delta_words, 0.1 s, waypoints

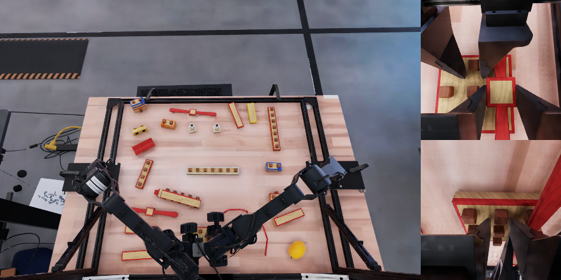R -13 995 50, -50 87 -3, 6 0 -100, 19. L -39 990 16, 50 87 4, 5 1 -100, 31. Camera 1024, 0 91 42, 100 0 0

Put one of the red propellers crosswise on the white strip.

R right 6 down 14 away 2 tipaway 1 tipright 1 close 1 L right 2 up 8 near 1 cw 1 close 31
